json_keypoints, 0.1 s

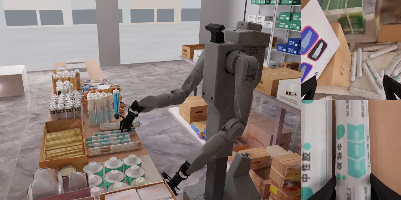R 785 -14 27, 53 -4 -84, -8 -100 -1, 40. L 592 302 -298, 77 12 -62, 1 -99 -17, 89. Base. Camera 1144 1632 874, -31 -89 -34, -95 33 0
{"right": {"points": [720.4, -10.1, 127.9, 787.0, 15.8, 26.9, 782.0, -44.4, 26.3]}, "left": {"points": [499.1, 288.0, -222.8, 592.4, 247.9, -306.9, 591.0, 355.8, -288.7]}, "base": [0.0, 0.0, 0.000]}

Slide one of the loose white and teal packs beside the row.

{"right": {"points": [742.5, -14.6, 127.7, 809.2, 9.4, 26.7, 804.4, -47.3, 26.1]}, "left": {"points": [499.3, 287.9, -222.5, 592.7, 247.9, -306.6, 591.2, 355.8, -288.5]}, "base": [-0.2, -0.3, 0.000]}
